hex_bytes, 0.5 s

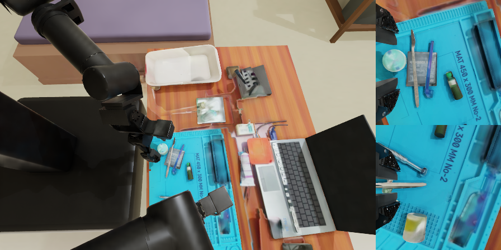R -18 665 -35, 0 100 -1, 40 -1 -92, 21. L -96 663 191, 33 94 -8, -22 0 -97, 55. Camera 714, 0 92 39, 100 0 0

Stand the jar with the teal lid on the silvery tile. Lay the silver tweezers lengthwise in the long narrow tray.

8027F991B8007FF7FDC3D7A37F08F98097FE80A832
